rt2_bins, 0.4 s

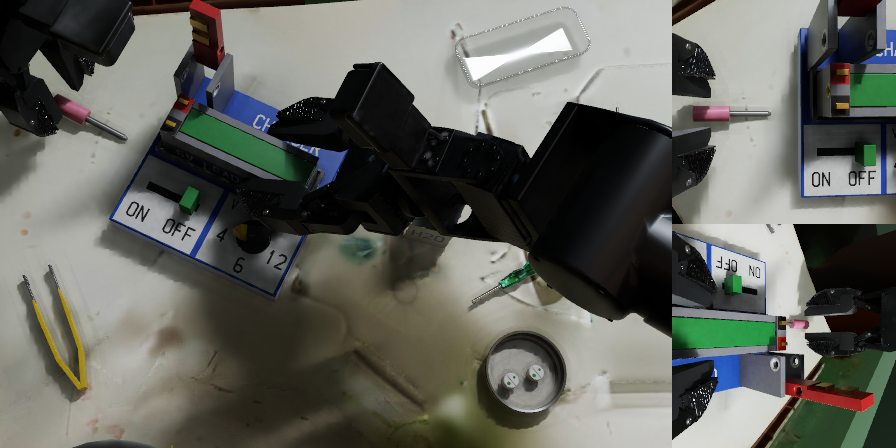R 457 2 62, 35 72 -60, 90 -43 0, 47. L 527 188 35, -6 -15 -99, -90 44 -1, 28. Camera 139 7 857, 31 -8 -95, -2 -100 8

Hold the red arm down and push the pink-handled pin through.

0 124 121 141 128 129 128 89 128 128 119 129 129 127 241
